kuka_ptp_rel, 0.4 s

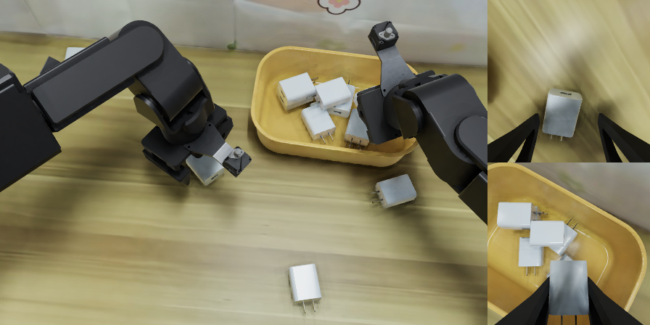R joints -45 35 59 -89 -54 -17 59, 529 -167 82, 47 22 -85, 45 -89 2, 36. L joints 60 -18 -72 63 24 -80 -42, 446 73 33, -10 -15 -98, -83 56 0, 63. Camera 124 -21 763, 41 4 -91, 9 -100 0

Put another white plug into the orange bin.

R: PTP_REL {A1 0.24, A2 -0.91, A3 1.07, A4 2.99, A5 -0.18, A6 1.23, A7 -0.63}
R: GRIP(50.5)
L: PTP_REL {A1 0.98, A2 0.22, A3 -5.36, A4 -1.00, A5 -4.14, A6 3.76, A7 8.37}
L: GRIP(22.3)
